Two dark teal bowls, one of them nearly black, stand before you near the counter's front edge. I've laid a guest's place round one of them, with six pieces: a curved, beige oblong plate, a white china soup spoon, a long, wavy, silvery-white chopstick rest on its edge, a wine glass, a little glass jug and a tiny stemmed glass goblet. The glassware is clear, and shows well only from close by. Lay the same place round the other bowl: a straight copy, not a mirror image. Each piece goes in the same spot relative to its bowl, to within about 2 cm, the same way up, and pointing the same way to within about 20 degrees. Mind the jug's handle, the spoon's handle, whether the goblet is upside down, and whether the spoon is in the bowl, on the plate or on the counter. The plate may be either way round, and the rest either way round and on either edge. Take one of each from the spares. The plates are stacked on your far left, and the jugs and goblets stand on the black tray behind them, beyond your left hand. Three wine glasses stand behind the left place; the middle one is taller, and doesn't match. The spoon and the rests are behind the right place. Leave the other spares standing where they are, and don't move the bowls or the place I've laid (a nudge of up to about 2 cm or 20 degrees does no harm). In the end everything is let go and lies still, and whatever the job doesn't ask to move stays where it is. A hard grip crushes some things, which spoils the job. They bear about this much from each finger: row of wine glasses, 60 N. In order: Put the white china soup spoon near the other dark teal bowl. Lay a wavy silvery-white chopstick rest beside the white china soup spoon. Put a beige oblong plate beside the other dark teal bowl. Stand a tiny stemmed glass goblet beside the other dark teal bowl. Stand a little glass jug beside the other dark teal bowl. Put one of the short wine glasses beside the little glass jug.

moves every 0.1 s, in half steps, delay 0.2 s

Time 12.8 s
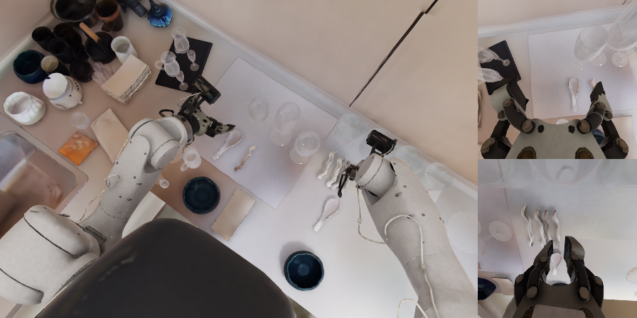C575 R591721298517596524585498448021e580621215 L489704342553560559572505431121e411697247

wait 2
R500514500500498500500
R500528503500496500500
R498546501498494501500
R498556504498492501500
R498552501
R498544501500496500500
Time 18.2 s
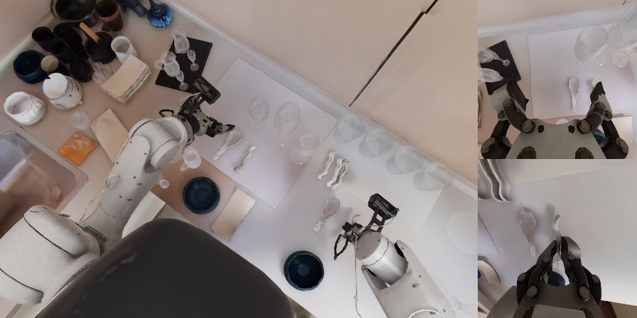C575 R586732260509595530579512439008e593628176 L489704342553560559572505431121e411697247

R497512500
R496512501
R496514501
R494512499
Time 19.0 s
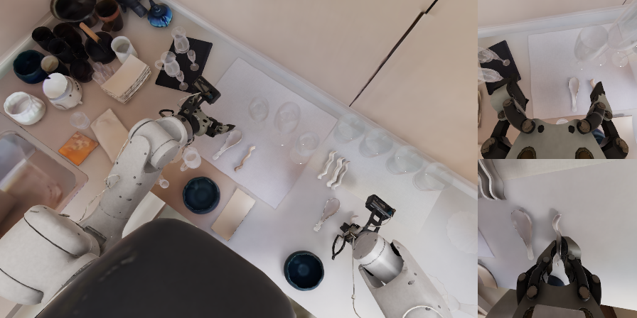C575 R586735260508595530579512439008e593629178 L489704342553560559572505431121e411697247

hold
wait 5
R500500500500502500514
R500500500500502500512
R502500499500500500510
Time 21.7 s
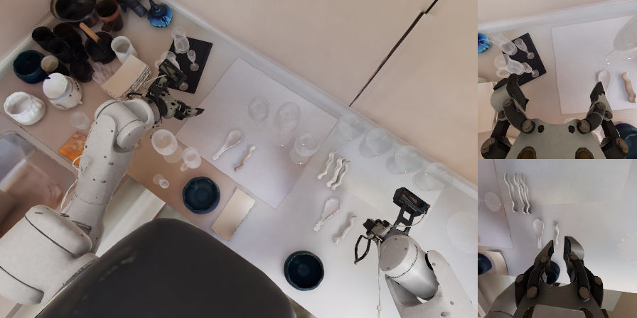C575 R596705263519589541583509444019e592620164 L463706358550562561574508433121e400694251

R544450520518496487500 L434508538501496504500
R546450519517496485500 L435508537
R550446521518496484500 L435508537500496503492
R548446519519496486500 L434508535498496504492
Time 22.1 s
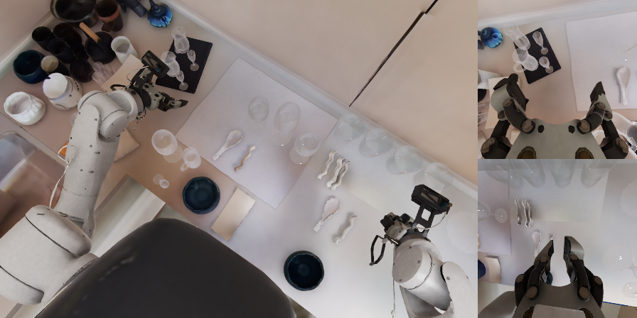C575 R605694267526581553586506449019e591621158 L451708365548562562574510434121e396692254

R548448519519496486500 L437506536500498503489
R548448519518496484500 L437504539501496502493
R548448519518496484500 L437506539500496503489
R548446519517494485500 L437504539500496503492
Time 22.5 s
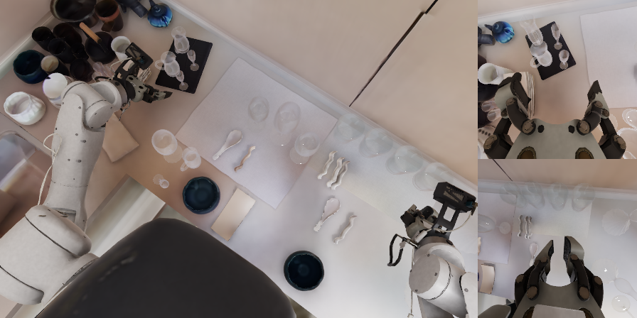C575 R614684272532570564588503453019e590621154 L438710372545563563575511435109e392690258

R550446518518496487500 L437504539502496503489
R551446520518496487500e499512491 L437504536502496503493
R530470510511498492500 L459504522500498503495
R511494502 L465502520
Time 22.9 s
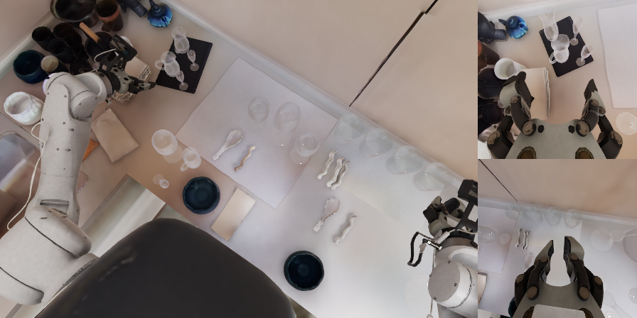C575 R623673276536558573590499457019e589622152 L426711379542564564576513437097e389687262

L465502523
L459502525
L476500515
L481500511
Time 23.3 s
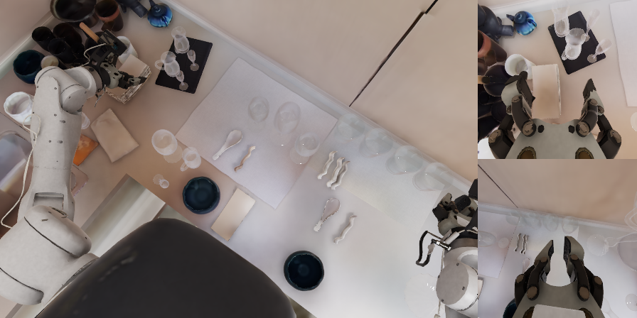C575 R625672276536556574590499457019e589623152 L419712383542565564576513437096e387685265

L483500510500498500500
L479500512
L484500512
L485500511
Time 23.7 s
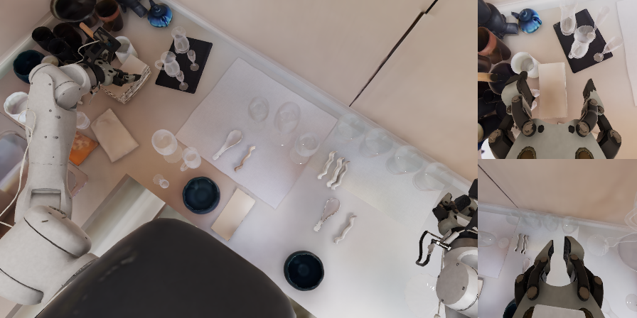C575 R625672276536556574590499457019e589623152 L415712385541565564577513437096e386684266

L486498508
L484498509501498502500e485488503
L485500511e484486505
L492504503
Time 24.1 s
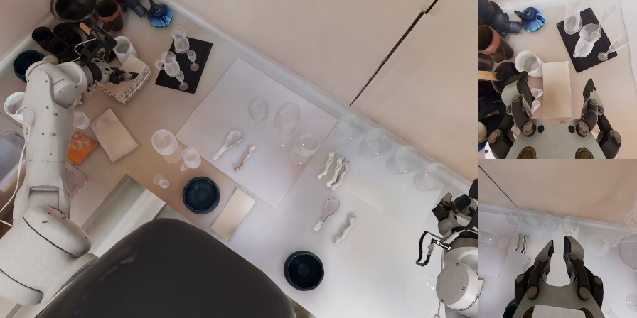C575 R625672276536556574590499457019e589623152 L413712387541564565577514438096e385683267

L497504500
hold
hold
L502516503
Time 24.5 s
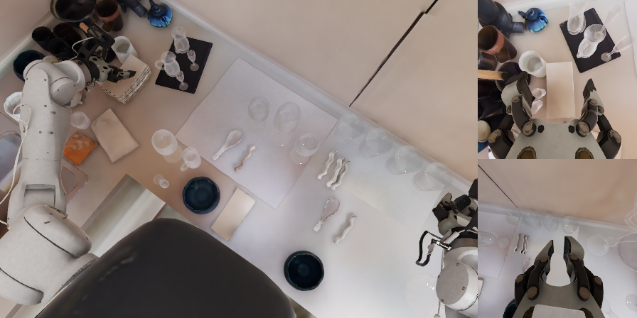C575 R625672276536556574590499457019e589623152 L412712387540565565577514438096e384682268

L506530508
L511548515
L515556517
L515556514
L513548515
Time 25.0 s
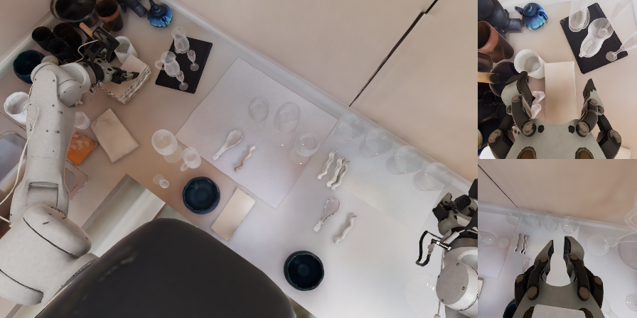C575 R625672276536556574590499457019e589623152 L413720390540565565577514438096e385682270

L510534510e502494513
L507524507e498494511
L502512503500502500464
L501506502500502500464
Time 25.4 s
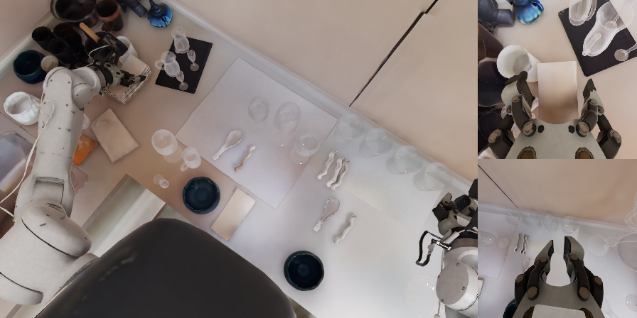C575 R625672276536556574590499457019e589623152 L415728392541565565577514438090e387682272

L501498502501500502475
L501500502501500502478
L503500500500500500478
L502500499500500500478
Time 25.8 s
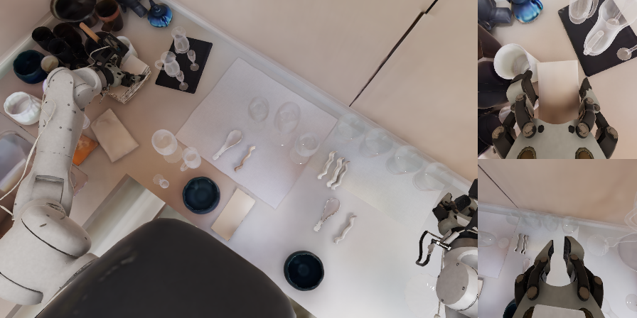C575 R625672276536556574590499457019e589623152 L415728392540565565577514438083e386682272

L502488499
L504478499
L507462500
L508456497
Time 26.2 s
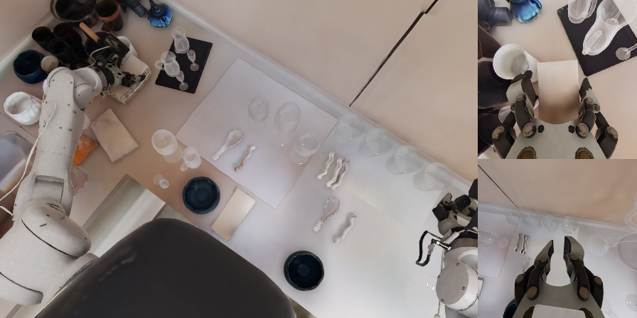C575 R625672276536556574590499457019e589623152 L415727392540565564577514438082e386682272

L508452497
L506454498
L503470500
L500484503
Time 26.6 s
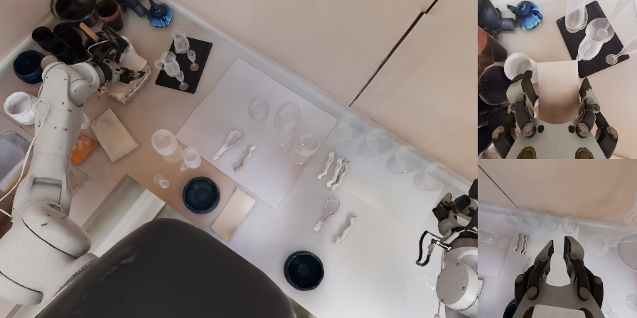C575 R625672276536556574590499457019e589623152 L417719391540565564577514438082e386682271

L498496501
L498496501
L498496501
L500494503
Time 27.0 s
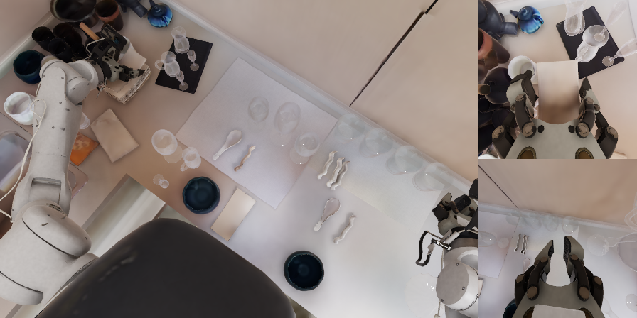C575 R625672276536556574590499457019e589623152 L417717391540565565577514438082e386682271

L500496503
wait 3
L514488495500504500490
L526478488
L540464481500508500490
L548462475500512500490
L553458474500512500490
L553460474500512500490
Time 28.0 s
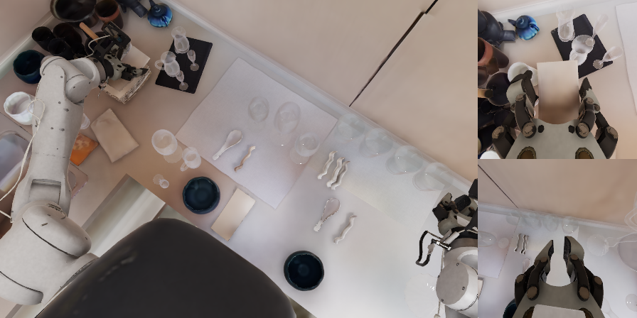C575 R625672276536556574590499457019e589623152 L424711388544565563574514434082e385682271

L555464470500512500490
L557466469500510500490
L559472465500510500490
L559478459500510500490
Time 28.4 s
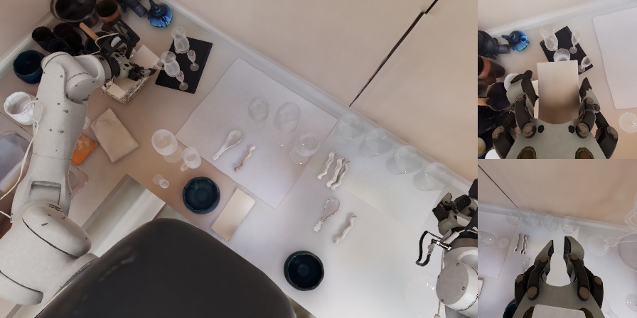C575 R625672276536556574590499457019e589623152 L434702382548565559569514429082e386682271

L560484457500512500490
L560490454498514501490
L558494453498514501490
L556494452500512500490
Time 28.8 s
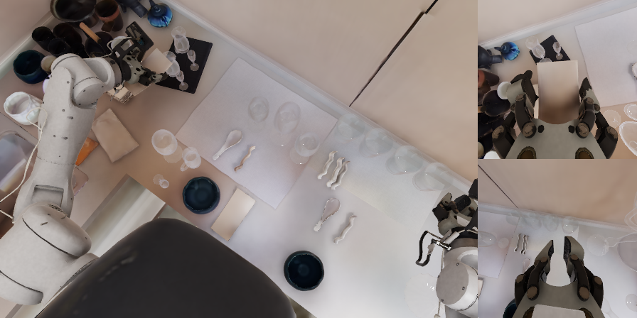C575 R625672276536556574590499457019e589623152 L446698374552565556563515424082e387683269

L557500449499512498490
L558502448497512500490
L557504449498512501490
L557504449500512500490
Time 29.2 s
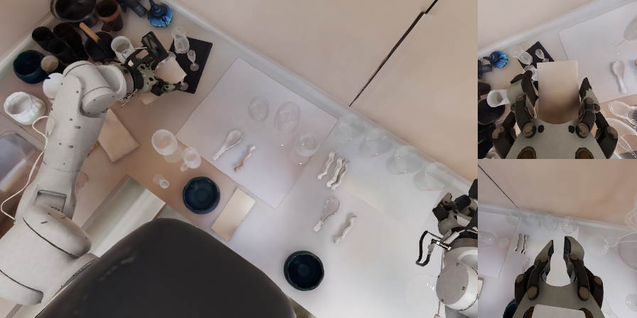C575 R625672276536556574590499457019e589623152 L457697365557565551557514419082e387684267

L556506447500512500490
L556506447498512501490
L556504447498510501490
L554502448500510500490
